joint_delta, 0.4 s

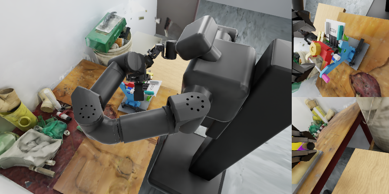R joints -2 -41 10 -86 -161 29 -50, 437 -236 91, 39 70 -60, -79 -7 -61, 20. L joints -96 39 -90 -128 -51 -51 -46, 316 -14 293, 27 -44 -86, 88 48 2, 82. Camera -1 540 1028, 25 -52 -82, -90 -44 0

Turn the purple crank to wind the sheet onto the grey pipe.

R564490436398473458464480 L500500500500500500500499
